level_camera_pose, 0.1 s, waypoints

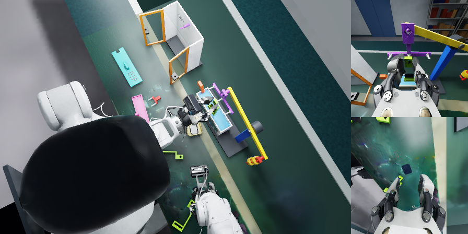R 113 1106 -41, -3 97 25, 99 0 13, 50. L 145 956 285, 86 -2 51, 51 -1 -86, 18. Camera 1213, 0 97 23, 100 0 0
R528777240497597525599500513050 L536739321586498551551499414018

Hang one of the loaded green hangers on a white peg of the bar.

R528777240497597525599500513049 L539739323587499550550500413000
